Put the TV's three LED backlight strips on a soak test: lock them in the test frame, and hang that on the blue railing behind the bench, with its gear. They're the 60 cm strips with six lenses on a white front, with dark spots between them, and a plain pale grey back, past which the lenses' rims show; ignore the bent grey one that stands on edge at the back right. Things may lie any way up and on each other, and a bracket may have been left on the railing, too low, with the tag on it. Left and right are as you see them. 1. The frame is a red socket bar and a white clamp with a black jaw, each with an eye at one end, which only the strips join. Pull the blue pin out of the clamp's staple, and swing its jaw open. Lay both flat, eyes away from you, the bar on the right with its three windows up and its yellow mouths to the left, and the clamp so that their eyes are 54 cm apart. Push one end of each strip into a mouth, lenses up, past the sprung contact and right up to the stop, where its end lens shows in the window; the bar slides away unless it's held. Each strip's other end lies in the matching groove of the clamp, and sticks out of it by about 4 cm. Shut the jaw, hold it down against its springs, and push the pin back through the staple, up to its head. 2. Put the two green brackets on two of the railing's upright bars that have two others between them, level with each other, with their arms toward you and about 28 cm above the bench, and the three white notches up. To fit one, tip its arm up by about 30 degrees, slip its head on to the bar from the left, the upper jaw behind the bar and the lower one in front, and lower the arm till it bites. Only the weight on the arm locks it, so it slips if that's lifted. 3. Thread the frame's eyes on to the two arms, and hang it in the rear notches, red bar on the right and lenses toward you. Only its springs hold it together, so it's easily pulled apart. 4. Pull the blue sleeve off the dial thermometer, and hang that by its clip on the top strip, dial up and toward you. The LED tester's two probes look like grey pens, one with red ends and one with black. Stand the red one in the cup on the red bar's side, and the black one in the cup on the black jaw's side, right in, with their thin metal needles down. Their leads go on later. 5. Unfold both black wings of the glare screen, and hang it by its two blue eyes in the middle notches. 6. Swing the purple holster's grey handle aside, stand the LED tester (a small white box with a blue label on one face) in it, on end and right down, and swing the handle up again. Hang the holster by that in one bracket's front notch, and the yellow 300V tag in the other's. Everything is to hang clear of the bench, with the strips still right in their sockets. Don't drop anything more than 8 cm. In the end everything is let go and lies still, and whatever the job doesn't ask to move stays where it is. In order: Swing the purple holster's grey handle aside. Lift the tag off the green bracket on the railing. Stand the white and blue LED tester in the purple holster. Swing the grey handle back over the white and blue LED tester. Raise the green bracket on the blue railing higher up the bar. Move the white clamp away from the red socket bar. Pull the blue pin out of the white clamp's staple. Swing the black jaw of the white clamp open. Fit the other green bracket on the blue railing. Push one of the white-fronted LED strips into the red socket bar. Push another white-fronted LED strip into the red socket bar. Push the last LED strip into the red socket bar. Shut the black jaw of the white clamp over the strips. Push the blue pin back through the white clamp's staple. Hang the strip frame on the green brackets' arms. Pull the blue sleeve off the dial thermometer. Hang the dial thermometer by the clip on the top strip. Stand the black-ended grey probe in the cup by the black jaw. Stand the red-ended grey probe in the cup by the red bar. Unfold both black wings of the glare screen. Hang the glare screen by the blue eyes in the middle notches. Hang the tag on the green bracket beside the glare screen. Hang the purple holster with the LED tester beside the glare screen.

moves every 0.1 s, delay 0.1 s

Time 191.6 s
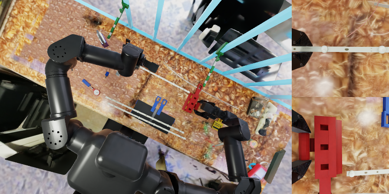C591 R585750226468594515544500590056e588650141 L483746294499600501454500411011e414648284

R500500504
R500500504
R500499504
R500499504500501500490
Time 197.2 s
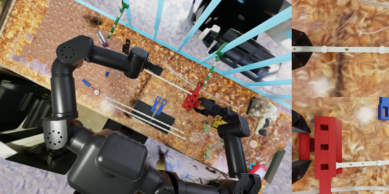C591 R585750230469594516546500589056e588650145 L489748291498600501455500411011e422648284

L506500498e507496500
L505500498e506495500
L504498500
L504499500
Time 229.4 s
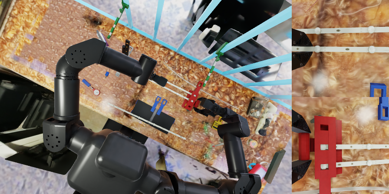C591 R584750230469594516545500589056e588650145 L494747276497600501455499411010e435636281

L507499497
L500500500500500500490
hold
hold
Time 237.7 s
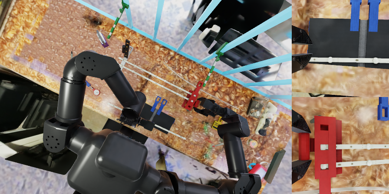C591 R584750230469594516545500589056e588650145 L477738216499600500457500409019e446631276

L499506493
L499505495
L499504496
L499504496e499516502
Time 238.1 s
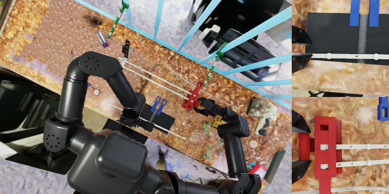C591 R584750230469594516545500589056e588650145 L477740214499600500458500409019e447636277

L498504495e498518503
L498504493
L499503496
L500503497
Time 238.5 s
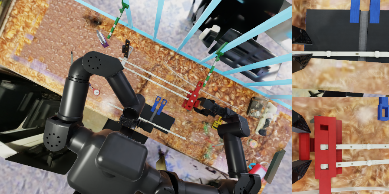C591 R584750230469594516545500589056e588650145 L476741213499600500457499409019e447640277

L500503497
L500503497e498514502
L500502498e497515502
L499502496
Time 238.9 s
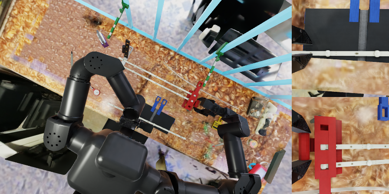C591 R584750230469594516545500589056e588650145 L476742212499600500457500410019e447642277

L500502497
L500502498
L500502498
L500502498e497513501
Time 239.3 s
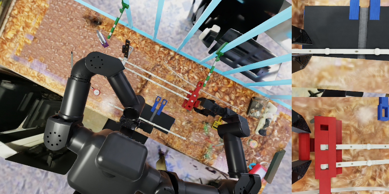C591 R584750230469594516545500589056e588650145 L476743211499600500458499409019e447645277

L500502498e497515501
L499503496
L499502497
L500502499
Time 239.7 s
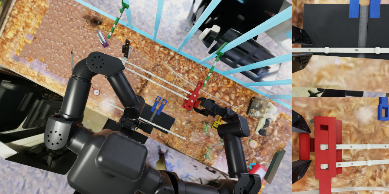C591 R584750230469594516545500589056e588650145 L476744210499600500457499409019e446648278

hold
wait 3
L501501499
L500502499
L500502500
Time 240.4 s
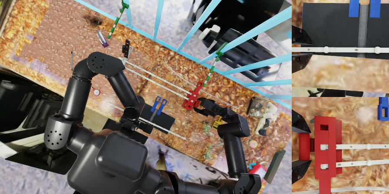C591 R584750230469594516545500589056e588650145 L476744210499600500458499409019e447649278

L500502500
L500503500e496511501
L499503499e496513501
L499503497
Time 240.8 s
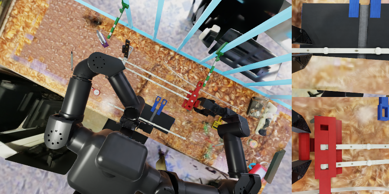C591 R584750230469594516545500589056e588650145 L476745210499600500458500409019e446651278

L500501499
L500501500500499499500
L500502500
L499503499
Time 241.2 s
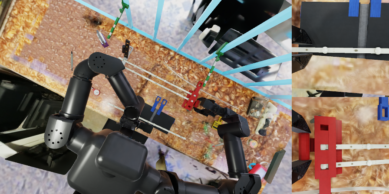C591 R584750230469594516545500589056e588650145 L476746210500600500459500409019e445653278

L499503499e498510500
L499502500e497511500
L499501499
L500501499
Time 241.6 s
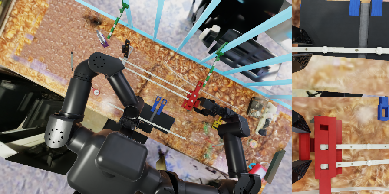C591 R584750230469594516545500589056e588650145 L476747210500600500459500409019e444656278

L500502500
L500503500
L500503500
L500502500
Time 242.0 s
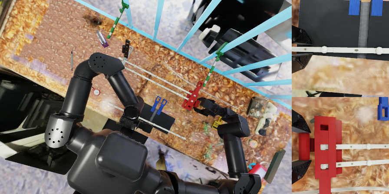C591 R584750230469594516545500589056e588650145 L476748210500600500459500409019e444657278

L500500500
hold
L500499500
L500498500
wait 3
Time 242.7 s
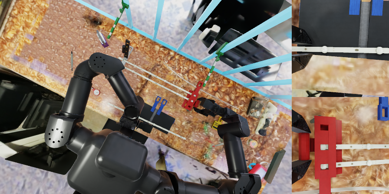C591 R584750230469594516545500589056e588650145 L476747210500600500459500409020e444656278

hold
L500500500500500500480
L500500500500500500480
L500500500500500500487
L500500500500500500490
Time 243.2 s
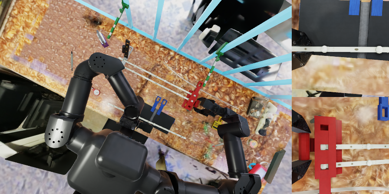C591 R584750230469594516545500589056e588650145 L476747210500600500459500409010e444655278

L500500500500500500490
L500500500500500500490
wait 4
L499483513
L499467525
L503473527
L503487521
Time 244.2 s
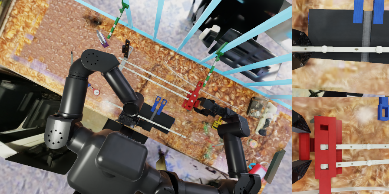C591 R584750230469594516545500589056e588650145 L476739216500600500459500409011e440650280

L500494516
L501494516
L501494516
L500494516501500500490
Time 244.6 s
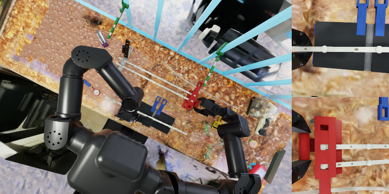C591 R584750230469594516545500589056e588650145 L475737222500600500458499409011e435646282

L500494515
L501496510
L501498511
L500498513
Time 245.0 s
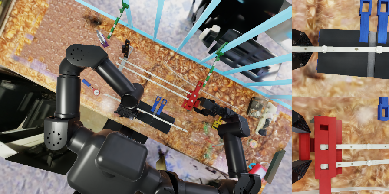C591 R584750230469594516545500589056e588650145 L475735226500600500458500409011e432645282

L500497516
L500497516
L501497516
L501497516500500500490
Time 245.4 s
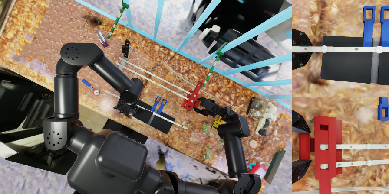C591 R584750230469594516545500589056e588650145 L475734232499600500458500409011e428644283

L500498516
L500499510
L500499509e495494500
L499499512e495492500
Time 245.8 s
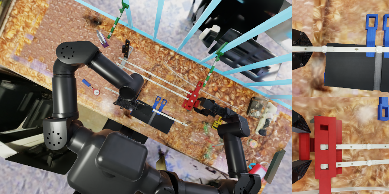C591 R584750230469594516545500589056e588650145 L475733236500600500458500409011e425644283

L499499518
L499499517
L500499516500500500490
L499500515e494493500
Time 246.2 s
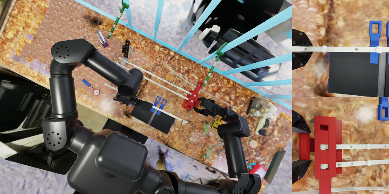C591 R584750230469594516545500589056e588650145 L475733243499600501457500410011e422642284

L499500514e494490500
L500498511
L499500511
L499501514
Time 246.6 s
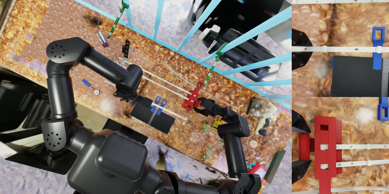C591 R584750230469594516545500589056e588650145 L475733248499600501457500410010e420640284

L499501515e495491499
L499501514500500501490e496486499
L499500517
L499501516
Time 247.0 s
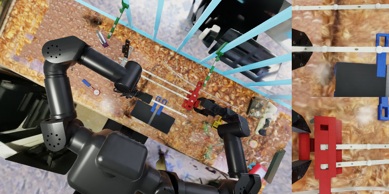C591 R584750230469594516545500589056e588650145 L474733254499600501456500410010e418639284

L499501515
L498501509e495486499
L498502509e496482498
L498502516
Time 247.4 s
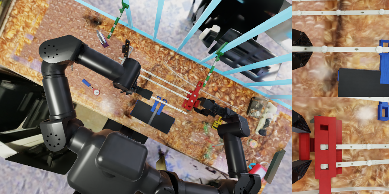C591 R584750230469594516545500589056e588650145 L474734258499600500457499410010e416638284

L499503516
L498505514
L498505513e497488498
L498504513e498484497
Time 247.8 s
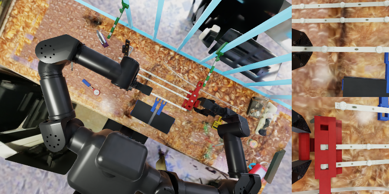C591 R584750230469594516545500589056e588650145 L474736263499600500456500410010e414636283

L497502516
L499502511
L499505508
L500506507500500500490e502494499
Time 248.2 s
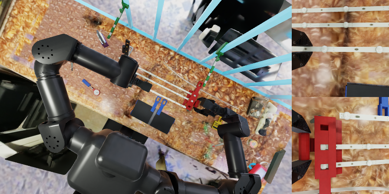C591 R584750230469594516545500589056e588650145 L474737268499600501456500410011e413632283

L499507506e503493499
L498506507
L499505506
L499505504
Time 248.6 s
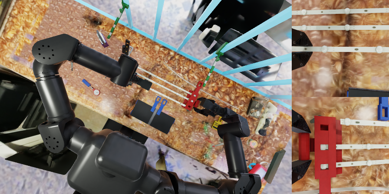C591 R584750230469594516545500589056e588650145 L474739271499600501456500410011e413631282

L499505504
L499506503
L499505503
L499504502e502497500
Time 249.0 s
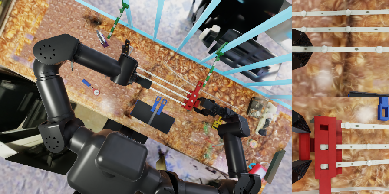C591 R584750230469594516545500589056e588650145 L474741272499600501456501410011e413632283

L499504502e503497499
L499503503
L499502503
L500502502
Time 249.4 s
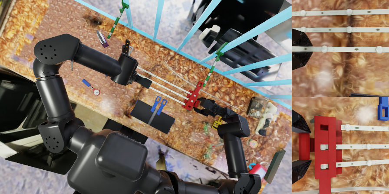C591 R584750230469594516545500589056e588650145 L474742273499600501456500410011e414631282

L500503502
L499503502
L499503501
L499503502
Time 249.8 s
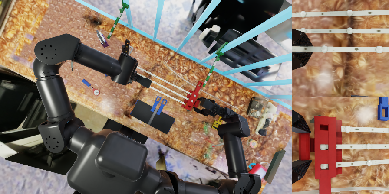C591 R584750230469594516545500589056e588650145 L474743273499600501456500410011e414631283

L499503502
L499503501
L499503501
L499503502
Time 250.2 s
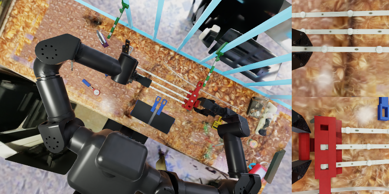C591 R584750230469594516545500589056e588650145 L474744274499600501456500410011e414632283

L499503502
L499502501
hold
hold
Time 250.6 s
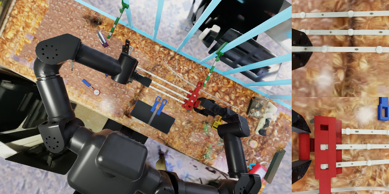C591 R584750230469594516545500589056e588650145 L474744275499600501456500410011e414632283

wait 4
L501501500500501501490
L502501499
L502501499
L502501499
L502501499
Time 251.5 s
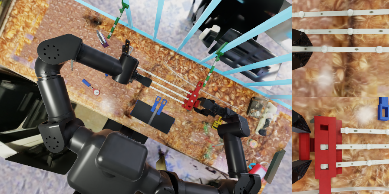C591 R584750230469594516545500589056e588650145 L474745274498600501456500410011e415632283

L503501498
L503501498
L502501499
L502501499
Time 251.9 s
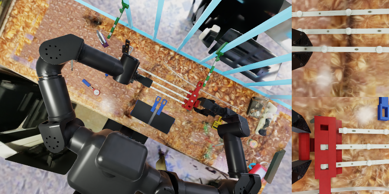C591 R584750230469594516545500589056e588650145 L475746274498600501456500410011e416633283

L502500499500501499490
L503500499
L502501498
L502501498
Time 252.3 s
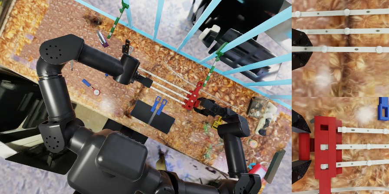C591 R584750230469594516545500589056e588650145 L475746274498600501455500411011e416633283

L503501498
L504500499
L503500499
L503500499
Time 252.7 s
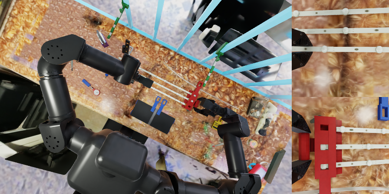C591 R584750230469594516545500589056e588650145 L476746273498600501455500411011e417633283

L503500498
L503500498
L503499499
L503499499
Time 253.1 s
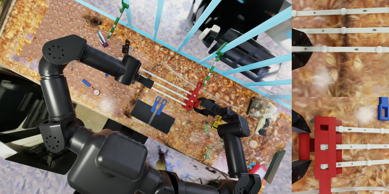C591 R584750230469594516545500589056e588650145 L477747273499600501455500411011e418634283

L503499499
L502500499
L502500499
L502500499
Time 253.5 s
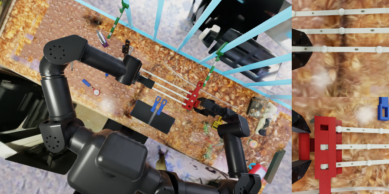C591 R584750230469594516545500589056e588650145 L478747272499600500455500411011e419634283

L502499499
L502499499
L503500499
L503500499
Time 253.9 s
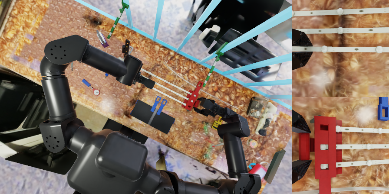C591 R584750230469594516545500589056e588650145 L479746272499600500455500411011e419634283

L502500499
L502500499
L503499498
L504499498
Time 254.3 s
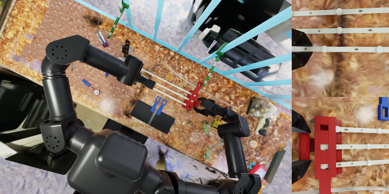C591 R584750230469594516545500589056e588650145 L479747272498600501455500411011e420634283

L504499498
L505499498
L505499498
L505499498
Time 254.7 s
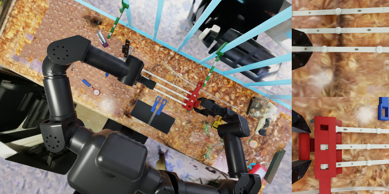C591 R584750230469594516545500589056e588650145 L480747271498600501455500411011e421634283

L504499498
L504499498
L504499498
L504499498
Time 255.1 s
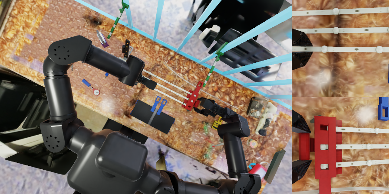C591 R584750230469594516545500589056e588650145 L481747271498600501455500411011e422634283

L503499499
L503499499
L504500498
L504500498
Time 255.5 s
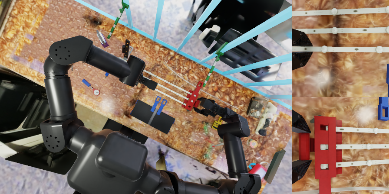C591 R584750230469594516545500589056e588650145 L482747270498600501455500411011e423634283

L503499498
L503499498
L503499499
L503500499
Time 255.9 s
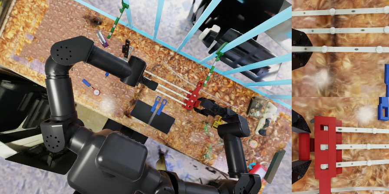C591 R584750230469594516545500589056e588650145 L483747270498600501455500411011e424634283

L503500498
L504499498
L504499498
L504499498
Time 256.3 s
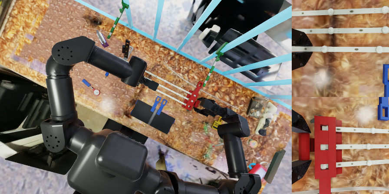C591 R584750230469594516545500589056e588650145 L484747269498600501455500411011e425635283

L503500498
L503500498
L503499498
L503499499
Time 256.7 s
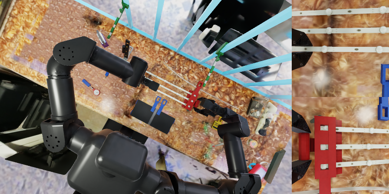C591 R584750230469594516545500589056e588650145 L484747269499600501455500411011e426635283

L503499499
L503500498
L503500498
L503499498
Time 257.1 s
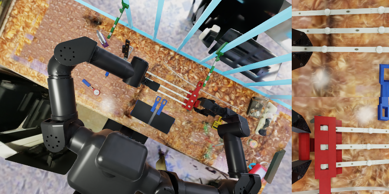C591 R584750230469594516545500589056e588650145 L485747269499600501455500411011e427635282

L503499498
L504499498
L504500498
L505499498
